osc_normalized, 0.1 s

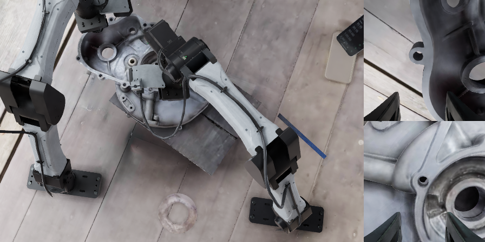R 273 64 157, -7 28 -96, 96 27 1, 41. L 415 262 171, 6 0 -100, -91 -40 -6, 43. Camera 57 -12 1066, 15 2 -99, 15 -99 0

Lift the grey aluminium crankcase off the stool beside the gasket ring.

[0.004, 0.005, -0.009, 0.004, -0.004, 0.000, 0.14, 0.001, 0.000, -0.019, 0.003, 0.012, 0.000, 0.13]
